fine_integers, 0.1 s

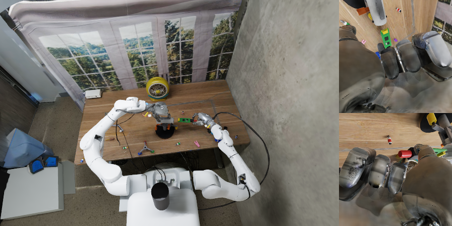R 516 -255 200, 18 57 -80, -97 25 -4, 16, tips -34 -153 236, -33 -177 236, -11 -149 138, 8 -150 135, 27 -154 126. L 477 -25 328, 18 -1 -98, 40 -91 8, 52, tips -58 137 235, -58 200 235, -27 152 133, -6 155 129, 17 164 122. Camera -182 -35 1406, 55 -3 -84, -7 -100 -1
51650,-25532,20026,-15856,20173,4820,1556,-3396,-15266,23559,-3323,-17686,23622,-1111,-14871,13801,843,-14970,13527,2750,-15443,12615,47666,-2545,32767,30135,6416,2755,5231,-5766,13707,23467,-5829,20015,23470,-2651,15177,13316,-569,15516,12898,1671,16369,12190

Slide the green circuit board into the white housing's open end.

52057,-23158,20151,-16101,20092,4790,0,-3396,-15266,23558,-3321,-17682,23621,-1111,-14871,13801,845,-14966,13531,2750,-15443,12614,47292,-3184,32735,30496,4939,4185,5422,-5736,13781,23462,-5810,19972,23468,-2651,15177,13316,-570,15517,12896,1671,16369,12190
